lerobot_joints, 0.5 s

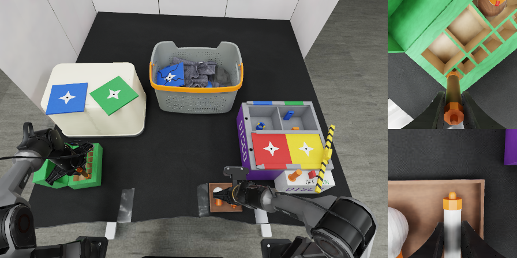R joints 42 93 -30 -27 25 66, 197 -170 18, 22 -1 -98, 1 -100 1, 15. L joints 15 88 -52 -2 59 -41, 251 364 120, -1 0 -100, 81 -59 -1, 15. Camera -4 -7 857, 50 -2 -87, 1 -100 2
{"right_j1.pos": 41.9, "right_j2.pos": 92.8, "right_j3.pos": -30.0, "right_j4.pos": -26.9, "right_j5.pos": 25.4, "right_j6.pos": 66.2, "right_grip.pos": 15, "left_j1.pos": 14.9, "left_j2.pos": 88.0, "left_j3.pos": -51.8, "left_j4.pos": -2.1, "left_j5.pos": 58.9, "left_j6.pos": -40.6, "left_grip.pos": 15}

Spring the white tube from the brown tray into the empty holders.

{"right_j1.pos": 39.8, "right_j2.pos": 81.8, "right_j3.pos": -36.8, "right_j4.pos": -20.4, "right_j5.pos": 32.4, "right_j6.pos": 57.1, "right_grip.pos": 0, "left_j1.pos": 14.1, "left_j2.pos": 88.1, "left_j3.pos": -50.4, "left_j4.pos": -2.1, "left_j5.pos": 56.8, "left_j6.pos": -41.1, "left_grip.pos": 0}
